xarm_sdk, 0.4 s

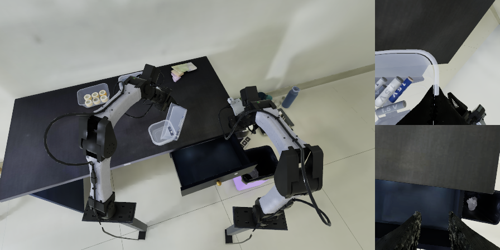R 368 -210 136, 32 22 -92, 44 -90 -6, 31. L 446 51 172, 18 -68 -71, 68 -44 59, 1. Camera -122 -30 900, 53 3 -85, 4 -100 -1
right.set_servo_cartesian([367.5, -210.0, 136.0, -176.5, -22.6, 24.8])
right.set_gripper_position(282)
left.set_servo_cartesian([445.8, 51.3, 172.2, 140.6, 22.5, 39.7])
left.set_gripper_position(12)

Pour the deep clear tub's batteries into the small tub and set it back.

right.set_servo_cartesian([367.2, -210.1, 135.9, -176.5, -22.6, 24.8])
right.set_gripper_position(290)
left.set_servo_cartesian([449.4, 66.7, 194.4, 130.6, 28.2, 36.2])
left.set_gripper_position(0)
